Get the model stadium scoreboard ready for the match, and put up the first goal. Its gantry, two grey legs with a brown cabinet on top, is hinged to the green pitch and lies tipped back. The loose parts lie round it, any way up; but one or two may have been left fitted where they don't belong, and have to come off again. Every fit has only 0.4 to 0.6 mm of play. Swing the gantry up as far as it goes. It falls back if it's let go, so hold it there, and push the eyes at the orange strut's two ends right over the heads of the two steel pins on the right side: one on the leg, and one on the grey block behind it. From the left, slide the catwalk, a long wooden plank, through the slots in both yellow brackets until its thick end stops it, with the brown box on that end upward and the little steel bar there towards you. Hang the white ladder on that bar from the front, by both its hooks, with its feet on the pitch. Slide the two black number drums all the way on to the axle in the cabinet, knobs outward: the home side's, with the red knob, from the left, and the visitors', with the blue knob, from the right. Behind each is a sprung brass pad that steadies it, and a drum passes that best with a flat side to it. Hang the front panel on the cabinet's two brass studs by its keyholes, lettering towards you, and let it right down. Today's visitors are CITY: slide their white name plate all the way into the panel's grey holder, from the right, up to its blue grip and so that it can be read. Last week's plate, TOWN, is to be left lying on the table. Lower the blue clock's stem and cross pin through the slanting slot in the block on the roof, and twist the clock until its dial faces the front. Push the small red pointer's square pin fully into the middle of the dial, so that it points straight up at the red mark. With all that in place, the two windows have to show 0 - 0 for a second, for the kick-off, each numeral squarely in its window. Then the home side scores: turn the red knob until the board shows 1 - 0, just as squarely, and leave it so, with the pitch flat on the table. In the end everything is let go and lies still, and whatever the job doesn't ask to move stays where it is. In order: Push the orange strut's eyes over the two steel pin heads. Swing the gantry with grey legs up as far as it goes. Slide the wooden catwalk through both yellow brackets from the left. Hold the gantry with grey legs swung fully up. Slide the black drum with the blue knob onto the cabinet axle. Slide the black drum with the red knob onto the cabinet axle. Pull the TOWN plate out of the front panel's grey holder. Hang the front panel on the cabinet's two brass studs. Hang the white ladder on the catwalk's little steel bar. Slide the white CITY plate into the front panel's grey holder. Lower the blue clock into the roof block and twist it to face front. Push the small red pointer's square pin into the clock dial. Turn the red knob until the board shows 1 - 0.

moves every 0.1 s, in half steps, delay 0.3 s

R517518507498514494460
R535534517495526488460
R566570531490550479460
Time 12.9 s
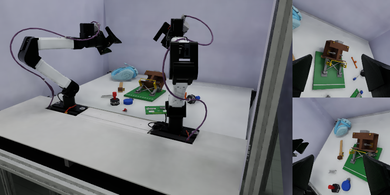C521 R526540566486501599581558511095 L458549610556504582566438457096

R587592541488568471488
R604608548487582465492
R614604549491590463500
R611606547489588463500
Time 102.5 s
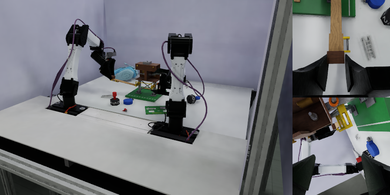C521 R516594571454533583490590458090 L452603616576551460460489409030

L490508497502502506490
L490508497502502506490
L492508499502502506490
L494506500
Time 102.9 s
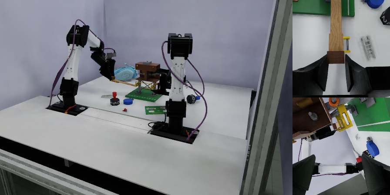C521 R516594571454533583490590458090 L452603616576551459459488410030

L496504500
hold
hold
hold
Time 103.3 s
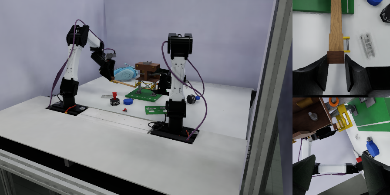C521 R516594571454533583490590458090 L451604616574553459458488410030

hold
L502498500503500490490
L506496500505500482490
L504496500506500478490
L508492501506500474490
L510488503506498474490
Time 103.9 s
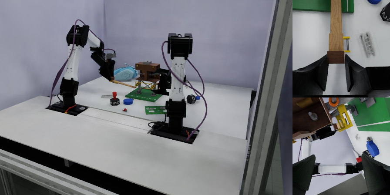C521 R516594571454533583490590458090 L451605616574554458458488410030

L512488501504498474490
L508490499502496478490
L506492498500496480490
L506492498497496484490
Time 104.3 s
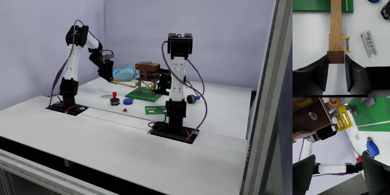C521 R516594571454533583490590458090 L450606616576550459456493410030

L508490501497496486490
L510490499495496490490
L510492497495496490490
L510492497495496492490
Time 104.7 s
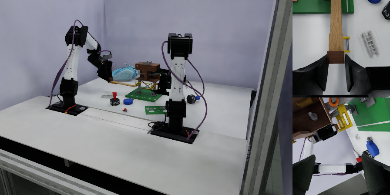C521 R516594571454533583490590458090 L449606616579547460456497410030

L510492497495496492490
L508494499495496492490
L506496498494496494490
hold
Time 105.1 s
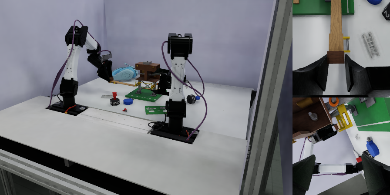C521 R516594571454533583490590458090 L449605616580545460457498410030

hold
hold
hold
hold
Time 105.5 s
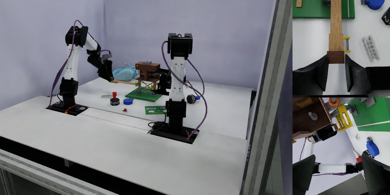C521 R516594571454533583490590458090 L451604615582541461458497409030

L502502498
L504500496502502502490
L506500496
L508500499
L510500499
L510500499
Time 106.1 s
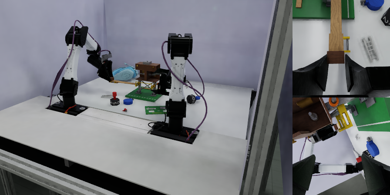C521 R516594571454533583490590458090 L451605615582541461458497409030

L512500499
L514500499
L514498499
L512496501
L512494501
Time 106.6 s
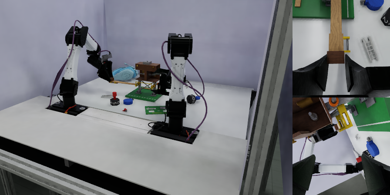C521 R516594571454533583490590458090 L451605615582541461459496409030

L512494501
L512494501
L510494503506502500490
L510494503506502500490
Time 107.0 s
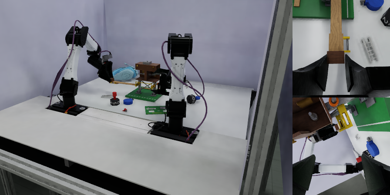C521 R516594571454533583490590458090 L451606614582541460459495409030

L508494501
L506494500
L504496500
L504498500
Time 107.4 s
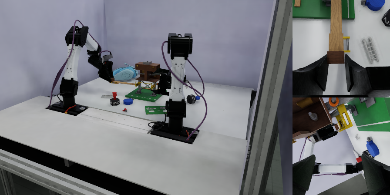C521 R516594571454533583490590458090 L451605615582542461459496409030

hold
L490498501
L490498501
L492498501
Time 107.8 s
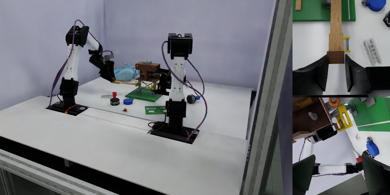C521 R516594571454533583490590458090 L453605614581542460457498410030

L492498499
L492498499
L494498500
L494498500
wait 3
L504498498496500504490
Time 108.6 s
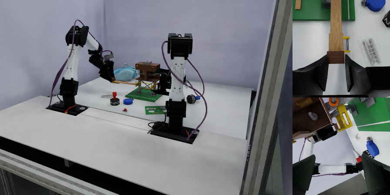C521 R516594571454533583490590458090 L453605614582542461458497409030

L510498497493500507490
L521500492493500507490
L531502488493500507490
L544504481493498507490
L558504475493498507490
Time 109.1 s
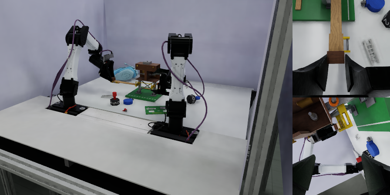C521 R516594571454533583490590458090 L453604614581542460458496409030

L573506468492498503490
L577508464490498501490
L579508462490498499490
L579506462490498497490
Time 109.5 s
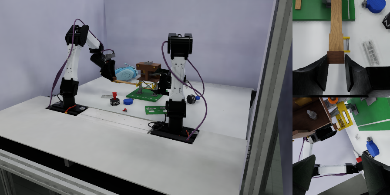C521 R516594571454533583490590458090 L456604614580545461458496409030

L577506464490498497490
L573504466490498495490
L565504471490498495490
L556502472490498495490
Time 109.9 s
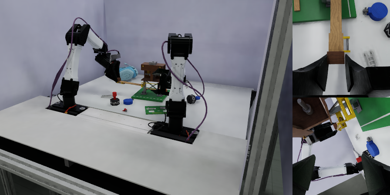C521 R516594571454533583490590458090 L463604610579547461458495409030

L548500476491498493490
L542500477491498493490
L540500479493498493490
L538500479493500493490
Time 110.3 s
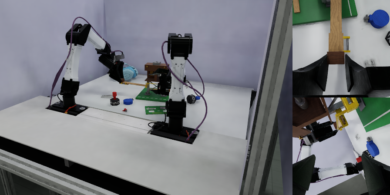C521 R516594571454533583490590458090 L469605608579548461458495409030

L538500479493500493490
L538500479493500493490
L538500479491500493490
L538500477491502493490
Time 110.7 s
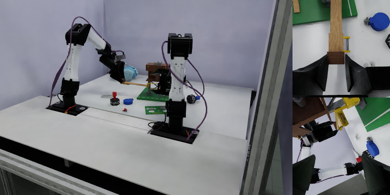C521 R516594571454533583490590458090 L470605607579548462459494409030

L536500479491502493490
L534500479493502493490
L532500478493502493490
L532500480493502493490
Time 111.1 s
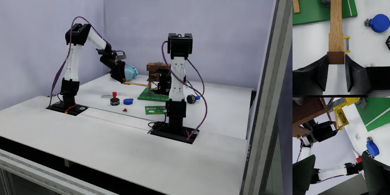C521 R516594571454533583490590458090 L471605607579548462460494409030

L530500480493502493490
L530500480493502493490
L528500480493502493490
L525500484493502493490
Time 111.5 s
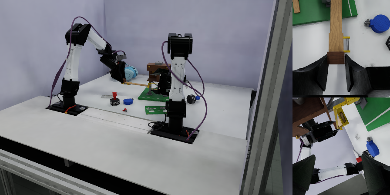C521 R516594571454533583490590458090 L471605607579548462460494409030

L521498486493502493490
L517496487494502494490
L515498487494502496490
L515498487494502496490
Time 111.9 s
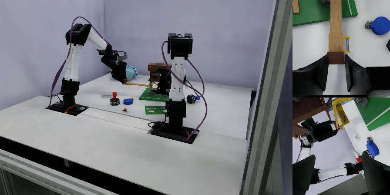C521 R516594571454533583490590458090 L473605606579547462460494409030

L513496489494502496490
L511496491494502496490
L511496491494502496490
L511496491494502496490
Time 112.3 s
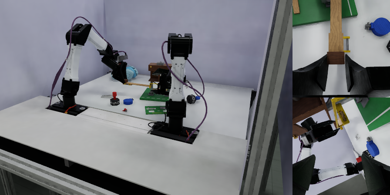C521 R516594571454533583490590458090 L474605606580547462460494409030

L509498491494502496490
L507498493494500496490
L507498493494500496490
L507498493494500496490
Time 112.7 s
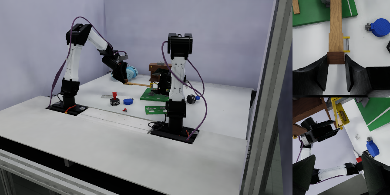C521 R516594571454533583490590458090 L474605606580547462460494409030

L505496492
L502496494
L502496494
L502496494
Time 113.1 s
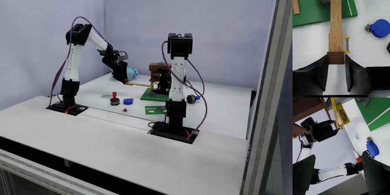C521 R516594571454533583490590458090 L475605606580546462460494409030

L500496494
L500496496
L500498496
L500498496
L500498496
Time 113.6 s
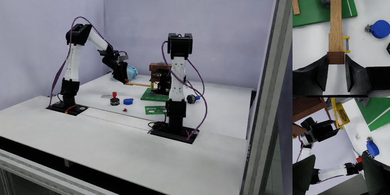C521 R516594571454533583490590458090 L475605606580546461460494409031

L500498496
hold
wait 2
L500500500
L500500502502498500490
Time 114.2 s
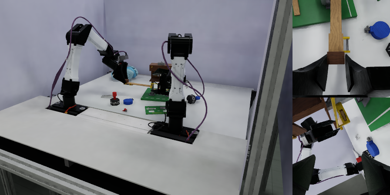C521 R516594571454533583490590458090 L475605605581545461460493409031

L500500500
L500500500502496500490
L498500500502494502490
L496498500504494502490
L496498502506494504490
L494496502506494504490
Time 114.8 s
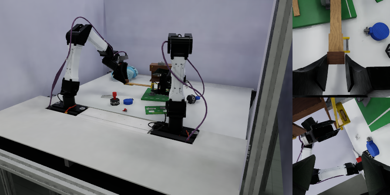C521 R516594571454533583490590458090 L475605605581543461460492409031

L494496502506492506490
L494496502506492506490
L492496503506492506490
L492496503507492507490
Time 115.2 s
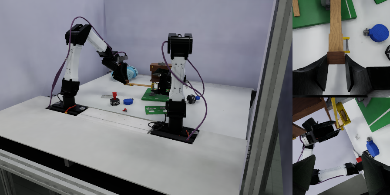C521 R516594571454533583490590458090 L476605604582542462461492408031

L492496503507492507490
L490496503507492507490
L490496505507492507490
L490498505507490509490
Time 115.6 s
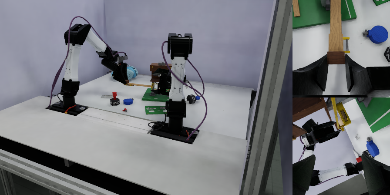C521 R516594571454533583490590458090 L476605603583541463463492408031

L490498505507490509490
L490496505507490509490
L487498507507490509490
L487500507509490509490
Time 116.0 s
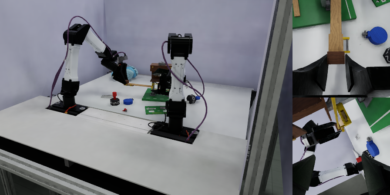C521 R516594571454533583490590458090 L476605602584541464464492407031

L487500507509490509490
L487500507509490509490
L487500507509490509490
L489500509511490509490
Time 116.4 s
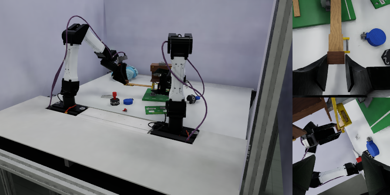C521 R516594571454533583490590458090 L476605601585540465466491406031

L489500507511490509490
L489500507511490511490
L487500509511490511490
L487502509511488511490
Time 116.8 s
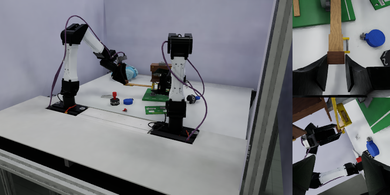C521 R516594571454533583490590458090 L475605600586540467467491406031

L487502509511488511490
L487502509511488511490
L487502511511488511490
L487504511511488511490
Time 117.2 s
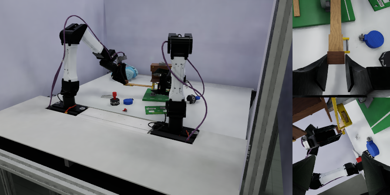C521 R516594571454533583490590458090 L475604599586539468469491405031

L487504511511488511490
L489504511511488511490
L489504511511488511490
L489504511511488511490
